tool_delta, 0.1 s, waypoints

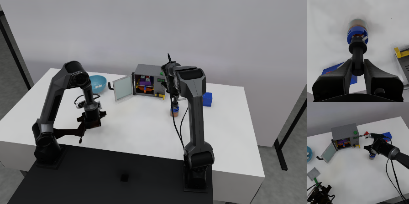R 116 748 923, 20 94 28, -81 0 59, 18. L -332 825 863, -29 56 77, -93 1 -36, 38. Camera 888, 0 65 76, 100 0 0

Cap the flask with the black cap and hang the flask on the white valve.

R501499503499500499482 L500500500500500500501
